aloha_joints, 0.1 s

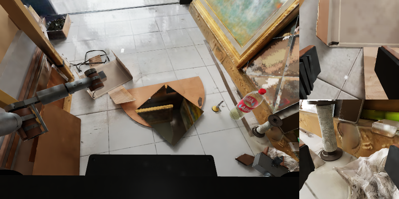R joints -127 106 143 -74 -8 -39 28, 317 -679 123, 76 -62 -20, -64 -77 0, 69. L joints -118 -75 142 -68 -1 77 -95, 741 373 203, 41 29 -86, 59 -80 1, 52. Torso joints 20. Base. Camera 154 -2 959, 53 1 -85, 1 -100 -1
[-2.064, -1.318, 2.474, -1.193, -0.025, 1.340, -1.652, 0.72, -2.216, 1.843, 2.503, -1.297, -0.140, -0.683, 0.487, 0.95, 0.020, 0.000, 0.000, 0.000]

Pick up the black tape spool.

[-2.064, -1.318, 2.474, -1.193, -0.025, 1.340, -1.652, 0.73, -2.213, 1.841, 2.502, -1.294, -0.140, -0.677, 0.483, 0.97, 0.020, 0.000, 0.000, -0.001]
